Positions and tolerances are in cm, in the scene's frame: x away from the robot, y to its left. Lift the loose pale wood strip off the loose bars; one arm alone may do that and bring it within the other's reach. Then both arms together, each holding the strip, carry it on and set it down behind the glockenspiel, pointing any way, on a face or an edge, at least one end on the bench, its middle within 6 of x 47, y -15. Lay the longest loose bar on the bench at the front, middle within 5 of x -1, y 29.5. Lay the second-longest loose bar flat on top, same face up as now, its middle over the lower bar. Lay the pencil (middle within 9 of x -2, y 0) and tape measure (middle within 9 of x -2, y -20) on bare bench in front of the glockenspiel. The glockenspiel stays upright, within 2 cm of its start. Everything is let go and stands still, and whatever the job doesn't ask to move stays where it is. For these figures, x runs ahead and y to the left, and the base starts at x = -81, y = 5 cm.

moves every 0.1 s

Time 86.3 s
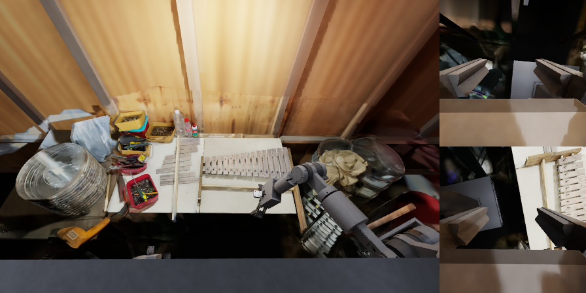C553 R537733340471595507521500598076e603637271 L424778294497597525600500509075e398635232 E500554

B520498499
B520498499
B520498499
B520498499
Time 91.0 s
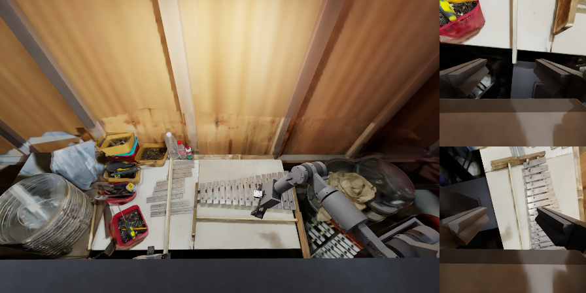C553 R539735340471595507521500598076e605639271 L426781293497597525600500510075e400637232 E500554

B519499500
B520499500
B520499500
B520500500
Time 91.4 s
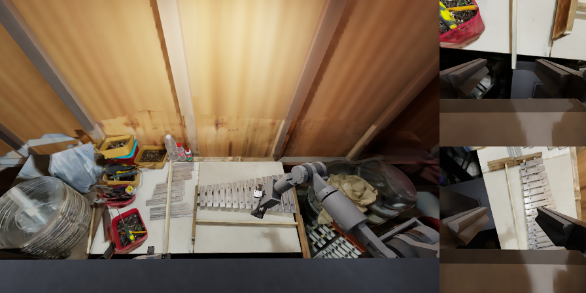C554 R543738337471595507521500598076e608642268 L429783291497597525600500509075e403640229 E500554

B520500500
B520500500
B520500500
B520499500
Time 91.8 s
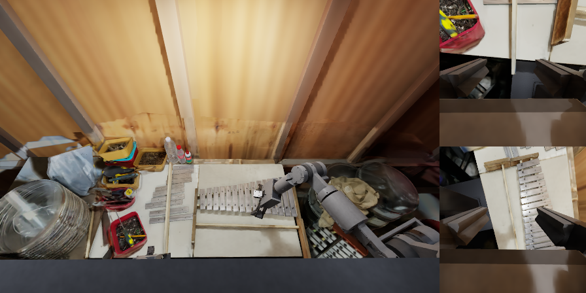C553 R543734341471595507521500598076e608638272 L430779295497597525600500509075e403636234 E500554

B520499500
B520499500
B521499500
B521500500
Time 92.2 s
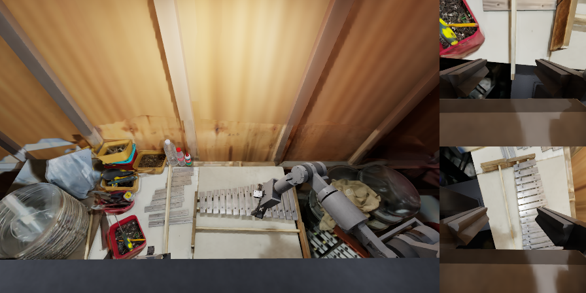C553 R540737339471595507522500598076e605641270 L426782294497597525600500509075e399638232 E500554

B521500500
B520500500
B520499500
B520499500
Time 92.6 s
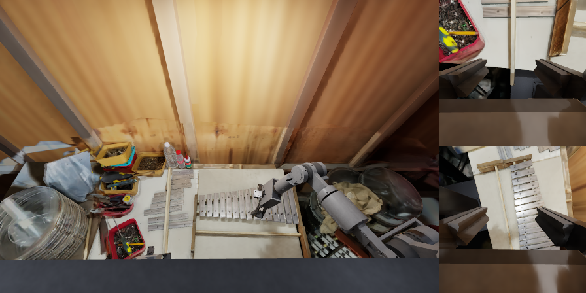C554 R542737339471595507521500598076e608641270 L429782292497597525600500510075e403639231 E500554

B520499500
B520499500
B520500500
B520500500
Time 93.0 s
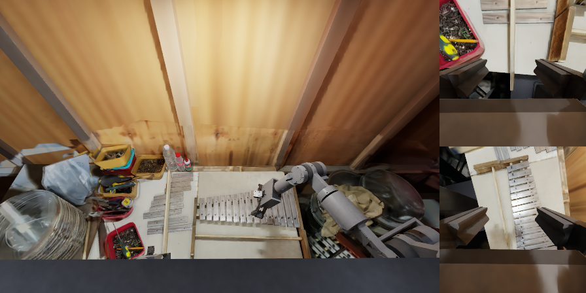C553 R539734339471595506519500598076e606638271 L427779290497597525599500511075e401636229 E500554

B520500500
B520500501
B520499500
B520499500
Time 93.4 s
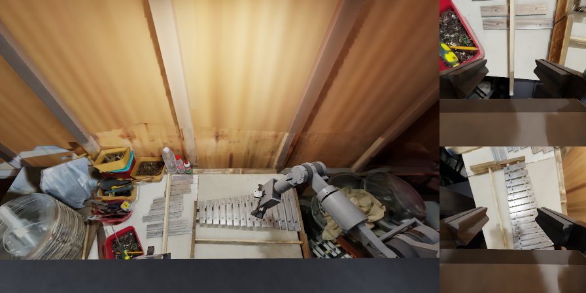C553 R538734339471595507521500598076e603639270 L424780292497597525600500509075e398636231 E500554

B520499500
B520499500
B520500500
B520500500
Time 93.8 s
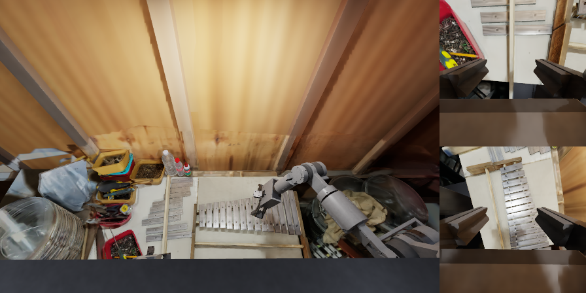C553 R539732342471595507521500598076e605636273 L426778296497597525600500509075e399634235 E500554

B516500500
B511499500
B506499500
hold
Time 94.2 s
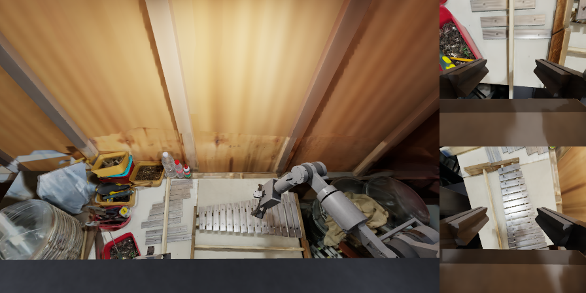C554 R540736338471595507521500598076e605640269 L427781292497597525600500509075e400637231 E500554

hold
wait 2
L499506498502500500494
L499512497504500500494
L500513496505501501495
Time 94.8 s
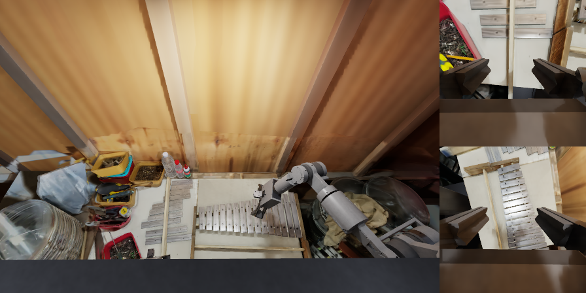C554 R540736338471595507521500598076e605640269 L426784290497596528599500511069e400638232 E500554

L500512497504502501500
L501512499504503501495e496503520
L500512499505502501495e500503525
L499512499505503501500
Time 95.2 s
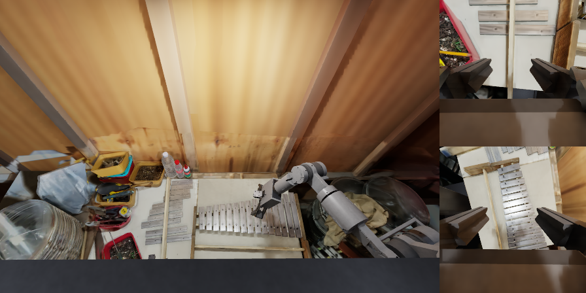C554 R540736338471595507521500598076e605640269 L427790288497594534599499511063e401639240 E500554

L501512499504503501500
L501512500505503501494
L503511501505503501494
R500502500 L501514499505500500500
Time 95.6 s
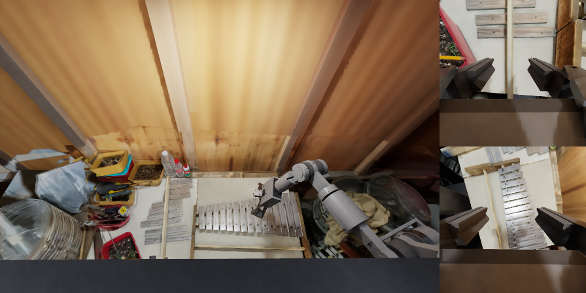C553 R538732341470595506521500598076e605640272 L426791292497591541600499508057e404639249 E500554

L499514496504500500500
R500498500 L499515496504501501496
R500494500 L504512504505503501495e508517502
R501495500 L501515498504500500500
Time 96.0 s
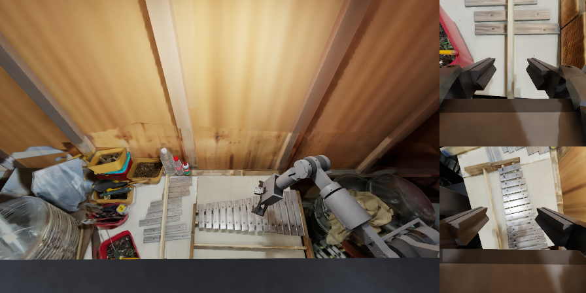C554 R541729337470595506521500598076e607643268 L428792288497588547600499508052e410641247 E500554

R501495500 L500513497503500501500
R500495500 L500514497
R500494499 L500515498
R501493499 L499516499
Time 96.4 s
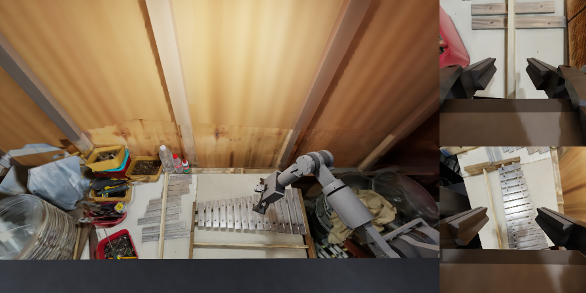C554 R534725335470595506521500598076e601645267 L421793285496587549600500508052e403643243 E500554

R501493500 L499511500
R500493500 L500511500
R500493500 L500513500
R501496500 L500515500
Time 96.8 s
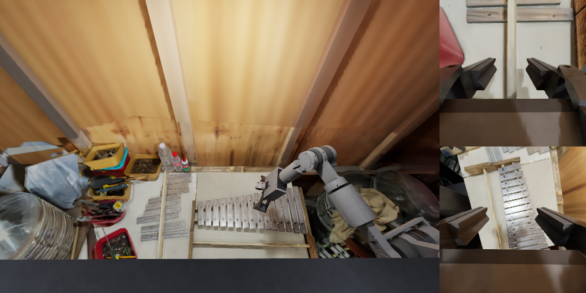C554 R540714339471595506521500598076e606639271 L427787289496587549600500508052e409638247 E500554

R500496500 L500510500
R500495500 L500505500500500500460e496506504
R500494499 L500501501501500500460e496503503
R500495499 L501500502501500500460
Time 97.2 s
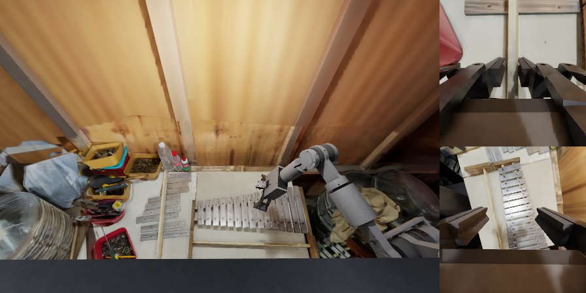C554 R540712339471595506521500598076e607639271 L426787287496588548600500508018e408638247 E500554

R500497500 L501501501500500500479
L500501500500500500487
L501500501501501500487
L501500501501501500486
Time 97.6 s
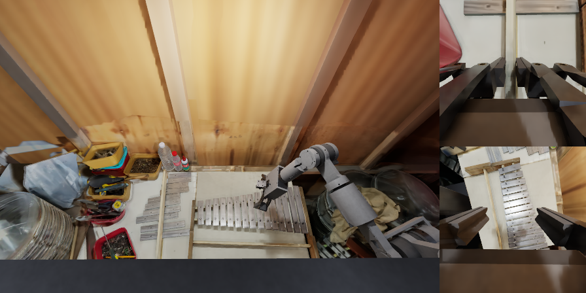C554 R540711339471595506521500598076e606639271 L426787287497588548600500507015e407637244 E500554

L501488499
L501477496
L493466485499497500490
L494458486
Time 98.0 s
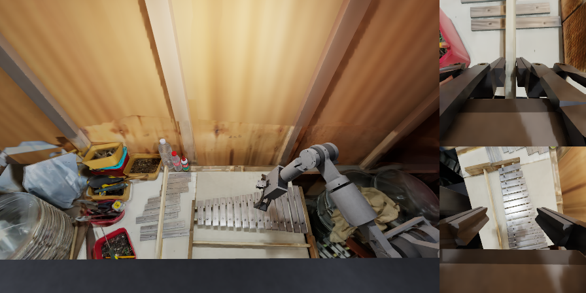C554 R540711339471595506521500598076e606639271 L428775287497587549600500506015e399634224 E500554

L495454487
L495455486
L495475492
L495495496
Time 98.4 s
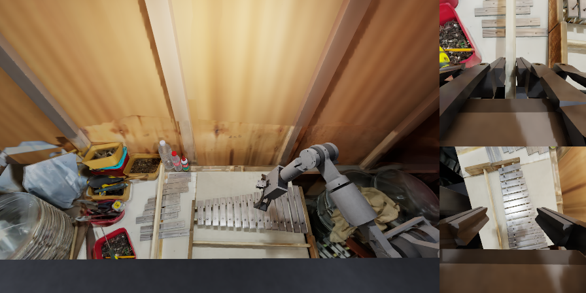C554 R540711339471595506521500598076e606639271 L428761282497588548600499508015e396626206 E500554

L495501501
L495500502
L496501502
L496501501
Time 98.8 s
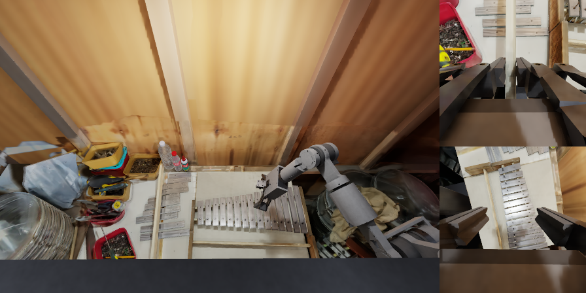C554 R540711339471595506521500598076e606639271 L428761282497588548600500508015e396626206 E500554

L497500501
L498500500
hold
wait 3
L501501501500508500490
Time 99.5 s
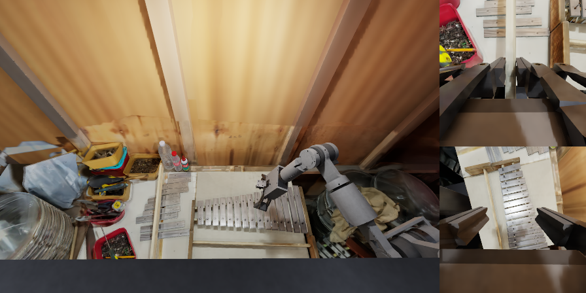C554 R540711339471595506521500598076e606639271 L427761283497588548600500505015e395626207 E500554

L501501501500516500490
L500500501500518500490
L501500500500517500490e463503509
R497505502500498499500 L502501501500514499490e464504514
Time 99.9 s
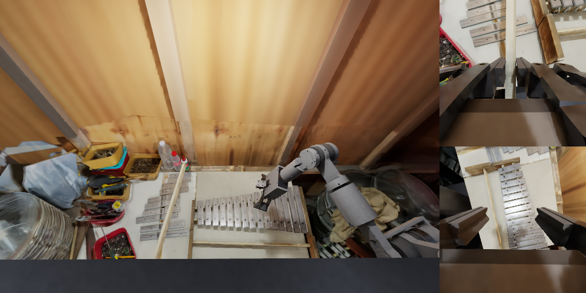C554 R540711339471595506521500598076e606639272 L429761284509587548598500481015e385626208 E500554

R494510504501496498500 L499501502500512500490
R493511504501496498500 L500500504500510500490
R494508503500497499500 L501501503500507500490
R494508503500497499500 L501501507500506500490e483504514
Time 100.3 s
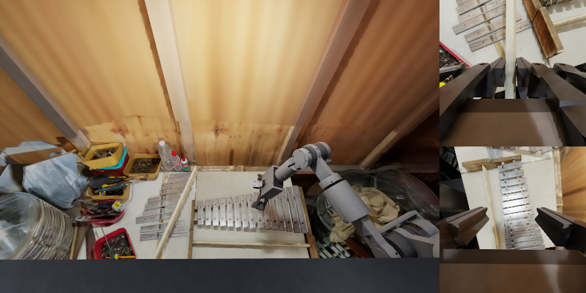C554 R538715341473596506516499599076e604638274 L428762284515588546595500468014e378627211 E500554

R493511504500496499500 L503500511500508500490e481505518
R492512504500496498500 L502500514500508500490
R495508504500497499500 L502500510500505500490
R494508504500497499494 L502500511500506500490
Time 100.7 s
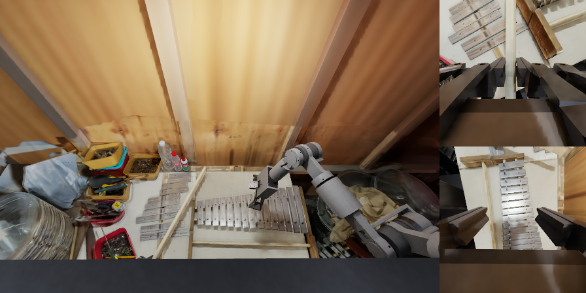C554 R535719342474597504511499599075e601637278 L429762288520588544591501458014e372629217 E500554

R493510504500496498494 L503500512500508500490e484504519
R492511504500496498495 L503500514500508499490e483505523
R494508504500497499500 L502501511500506500490
R494508504501497499500 L502500511500506500490
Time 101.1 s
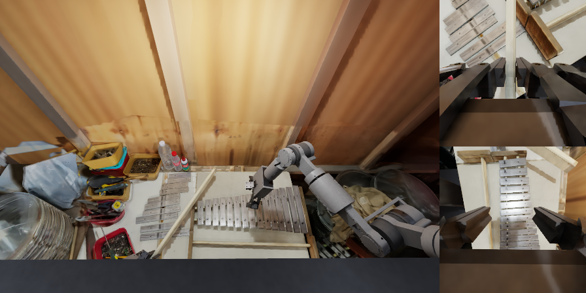C554 R532723344476597503506498600069e598636281 L430762293524588541585501448014e367630225 E500554

R493510504501496499500 L503500512500507500490
R492511504500496499500 L503500515500508500490
R494508503500497499500 L502500511500506500490
R494508503500497499500 L502500511500505499490
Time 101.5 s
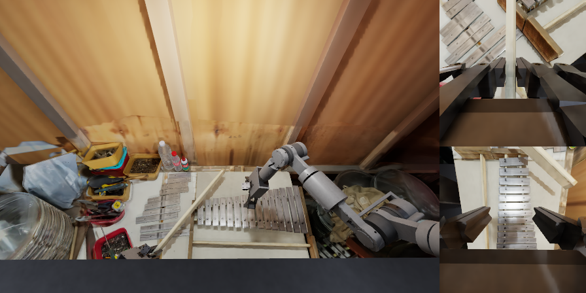C554 R530727345478598502501498600069e595634284 L431762298528588539580500440014e362631233 E500554

R493510504500496498500 L503500512500507500490
R492511505500496498500 L503500514500509500490
R494508504500497499500 L502500511500506500490
R494508503500497499500 L502500512500506500490
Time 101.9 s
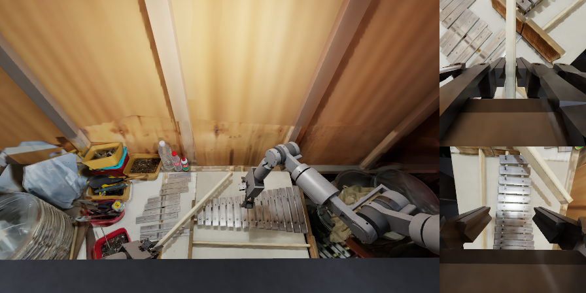C554 R527731347480598501495498600069e592632288 L432762303532588535573501432014e358631243 E500554

R493510504500496499500 L503500512500508500490
R492511505500496499500 L503500515500508500490
R494508504501497499500 L502500511500506500490
R494508503501497498495 L502500512500506500490
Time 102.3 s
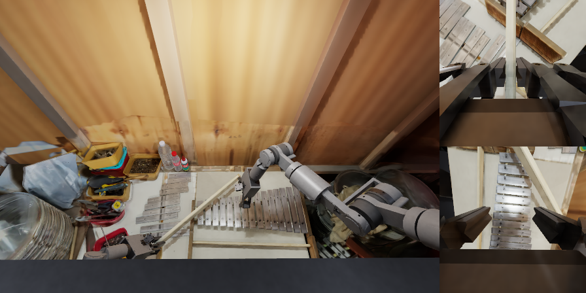C554 R525735348482598500490498599069e588630292 L434762307536588531566500425014e355631253 E500554

R493511504500496498495e491491515 L503500513500508500490
R492511505500496499500e489490517 L503500515501508500490
R494507504500497499500 L502500511501506500490
R494508503500497499500 L503500510500506500490
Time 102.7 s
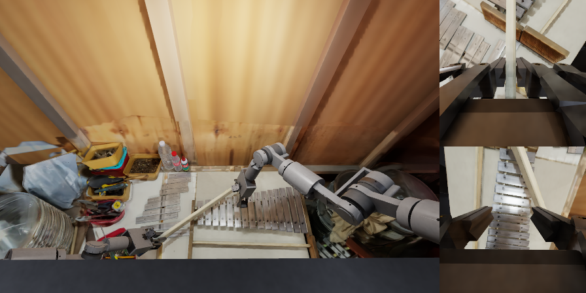C554 R522739350484599499485498599064e583626297 L435762312539588528557501418014e354630263 E500554

R493510505500496499500 L503500513500508500490
R492510505500496498500 L503499516500508500490
R493507504501497499500 L502499512500506500490
R494508503501497499500 L502500512500506499490
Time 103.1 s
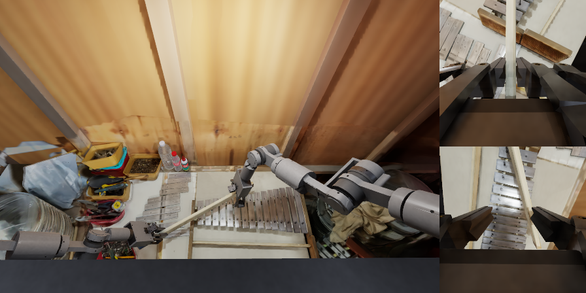C554 R520743351486599499479498598064e576620303 L436762317542588523549500413014e353628274 E500554

R495511502500496498500 L503501513500508500490
R493510504500496498500 L504499515500509500490
R494506504 L502499512500506500490
R496505504500497499500 L502500511500506500490
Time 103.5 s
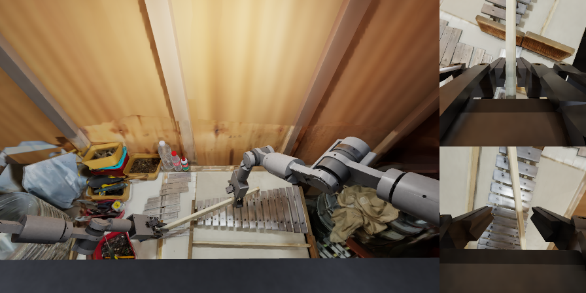C554 R516748351489599499475499597064e563612308 L435763320544588518538500408015e351627285 E500554

R499511501500496499500 L503501512500507500490
R500512500500496499500 L502500515501508500490
R500509500500497499500 L502500512501506500490
R500509500500499499491 L501501507
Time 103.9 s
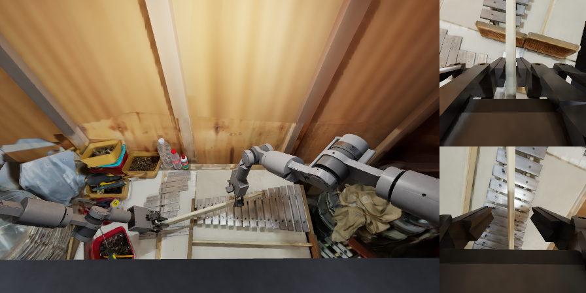C554 R518747352490600498470499595063e564610309 L438757325545588515530501405015e353621295 E500554

R500509500500500499491e501515497 L501500502
R500510500500500500493e503516497
R500509499
R500509500
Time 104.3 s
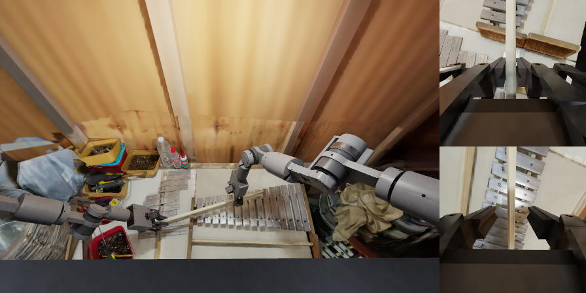C554 R516746351491600498469499595053e562610309 L436753324545588516531501405015e349618294 E500554

R499507501
R499506501
R500505500
R500505500 L501498499
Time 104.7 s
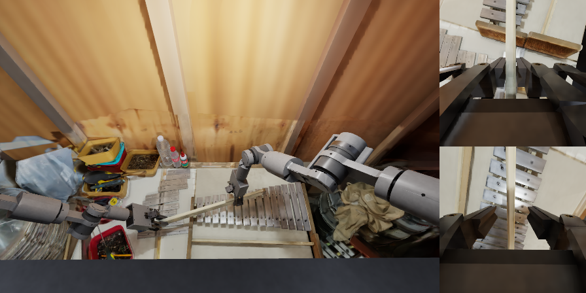C554 R515748354490600498469499595053e561611312 L435753327545588516531501405015e347619299 E500554

R500505500 L501497500
R500505500 L499499501
R500504500
R500504500e500507496 L501498499
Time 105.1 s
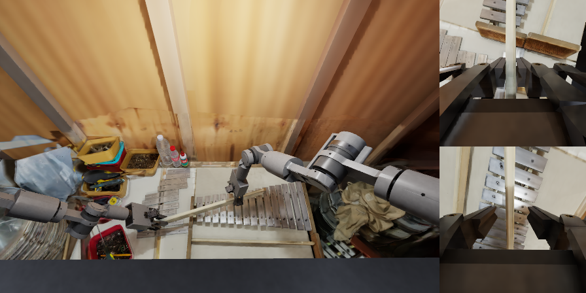C554 R514746351491600498471499596053e559609307 L434750325545588515529501404015e344616300 E500554

R500504500e501509496
R500504499
R500504500
R500504500
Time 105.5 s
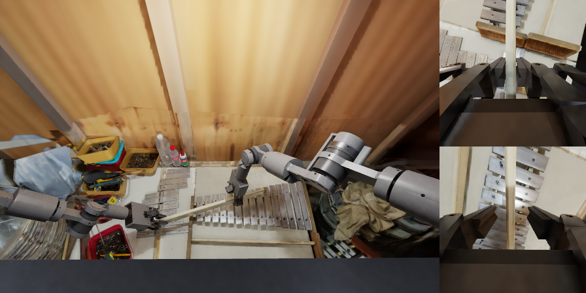C554 R514746351490600498471499596053e559610307 L434748326545588515529501404015e344615301 E500554

R500504500
R500504500e499507496
R499504500
R500504500
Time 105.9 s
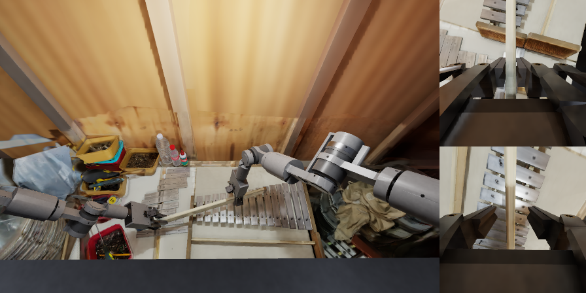C554 R514745355490600498469499595053e559609311 L434745328545588515530501405015e344612303 E500554

R499503500500500500460
R500502500500500500460
R500501500500500500460
R500500500500500500477
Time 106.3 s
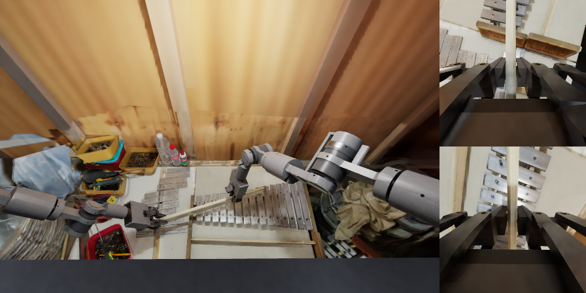C554 R514744354490600498469499595014e559608311 L434745328545588515531501405015e344611303 E500554

R500500500500500500487
R500500500500500500487
R500501500500500500487
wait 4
R504501503 L504501504
R509501507 L508501509
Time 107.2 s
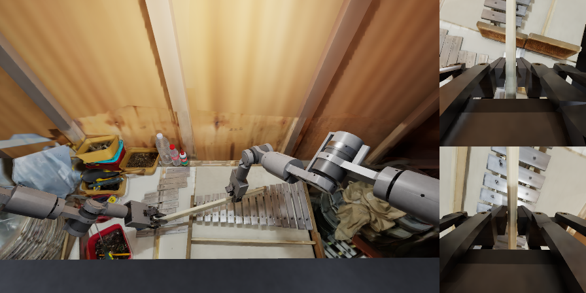C554 R514744355490600498470499595014e560609311 L435744329545588515531501405015e344611304 E500554

R511501509501501500490 L509501512501501500490
R509501508e521515500 L509501511
R510501508e523516499 L509501510
R512503507501500500490 L509501510501501500490
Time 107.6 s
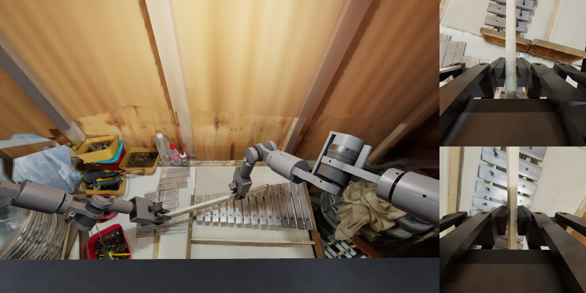C554 R518744359490599499471498596014e565612312 L438745334545588516530502405015e348611308 E500554

R510501509e513504503 L509501512
R511502508 L509501510
R511501508501500500490 L509501510501501500490
R510501508e511503502 L509501511
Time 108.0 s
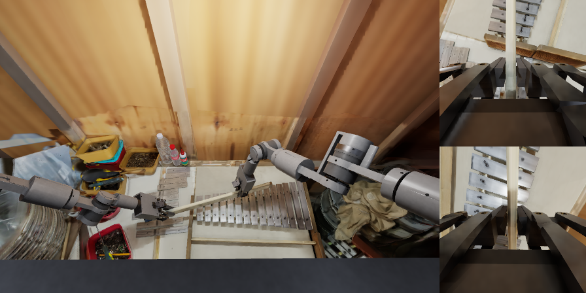C554 R522744362490599500472497596014e570614313 L442745338545588516528503404015e353611311 E500554

R512502509501500500490e506500502 L510501511
R510501508 L509501510
R511502508501501500490 L509501510501501501490
R510501509 L510501511
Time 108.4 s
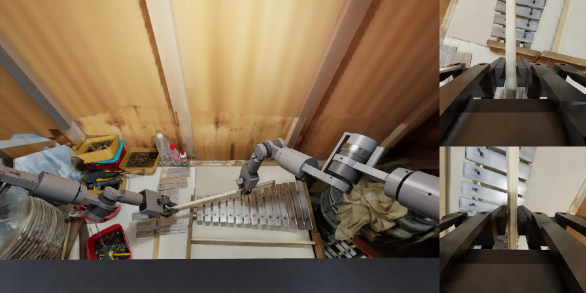C554 R526745365489599501473496596014e572614314 L446745342545588516527504404015e357611314 E500554

R512501509 L510501512
R509501509501500500490 L509501510501501500490
R509501509 L508501510
R510501509501500500490 L508501511
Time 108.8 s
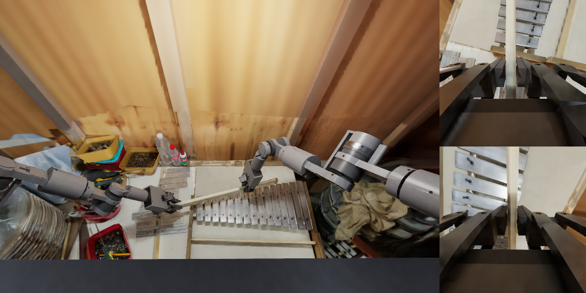C554 R530745369489599502474495596014e574614315 L450745347545588517526505404015e362610317 E500554

R510501509 L510501511501501500490
R509501508501500500490 L509501510
R509501508 L509501510
R510501509501501500490 L509501511501501500490
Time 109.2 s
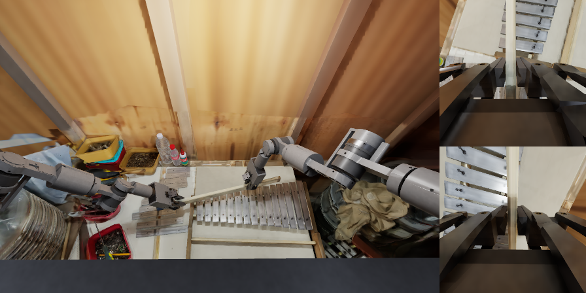C554 R534745372489599504475494597014e574613317 L453746351545588517525506403015e367610319 E500554

R510501510e506498504 L510501511
R510501508 L509501510
R509500509501500501490e506497505 L509501510501501500490
R510501509502500500490e508497506 L509501510
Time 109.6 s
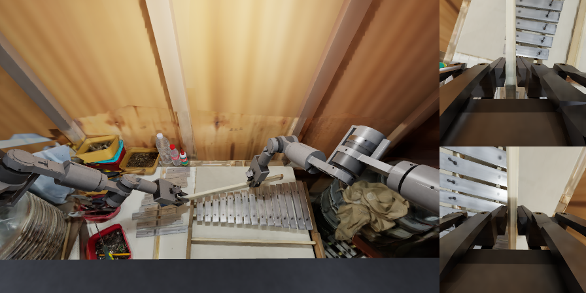C554 R538746376489599505476493597014e575611319 L457746355545587518524507403015e372610321 E500554

R512502509 L509501511501501501490
R512502509501500500490 L509501510
R509501510 L509501510
R510501509501500500490 L509501511501500500490
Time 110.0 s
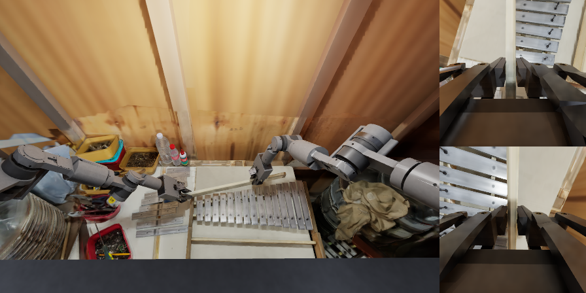C554 R542745379488599506477491597014e576610321 L461745360545587518523509403015e378609323 E500554

R510501509 L510502511e513502501
R511501508501501500490e500498502 L509502510
R510501509e500499504 L508502510501501500490
R510501509 L509501510
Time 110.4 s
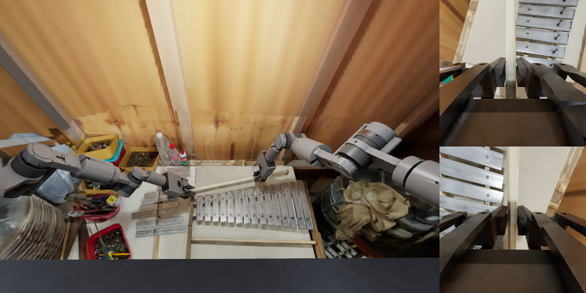C553 R550743382488599508478490597014e582607322 L469743364545587519522510403015e387607324 E500554

R510501509501500500490 L510501511501501500490
R509501509 L509501510
R510501509501501500490 L508501510
R510502509 L508502511501501501490
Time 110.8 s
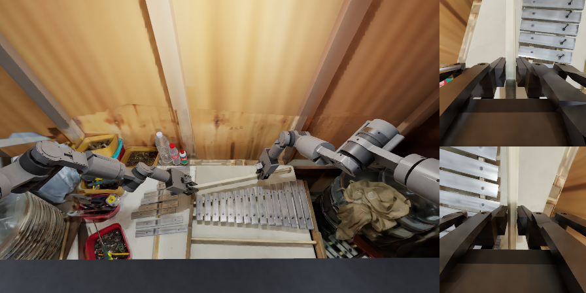C553 R554741386488599509479489597014e584606323 L472742368545587519521511403015e393606325 E500554

R510501509 L509501511
R510501509 L509501510
R510502509501500500490 L509502511
R510501509 L510501510501501500490
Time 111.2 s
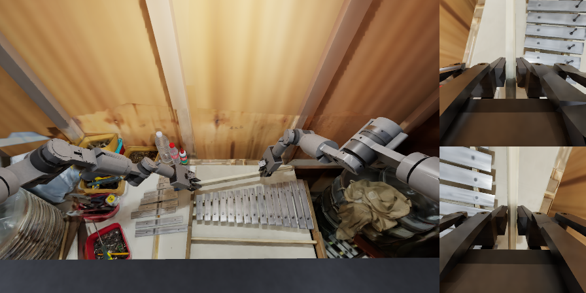C553 R554743386488599510481488597014e582608321 L472743370545587520519512403015e395607323 E500554

R510501509501500500490 L510501510
R509502509 L508502510
R510501509 L509501509501501500490
R511501509501501500490 L509501511
